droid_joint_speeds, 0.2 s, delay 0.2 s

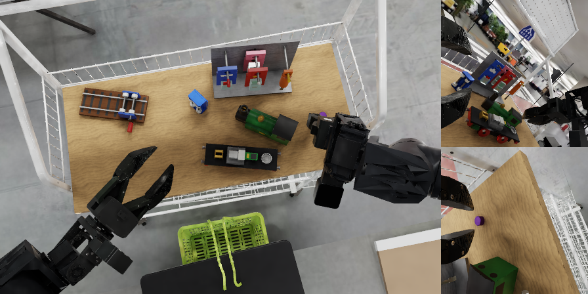R joints -59 -76 87 -127 61 4 68, 418 -321 90, 46 -21 -86, 41 91 0, 31. L joints -12 62 -53 -114 -4 -15 10, 395 43 179, 60 -80 -7, -59 -38 -71, 57. Camera 205 -27 979, 23 -6 -97, -24 -97 0

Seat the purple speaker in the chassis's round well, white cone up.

[0.02, 0.06, 0.02, 0.09, 0.02, 0.00, -0.04, 0.66, 0.00, 0.00, 0.00, 0.00, 0.00, 0.00, 0.00, 0.40]
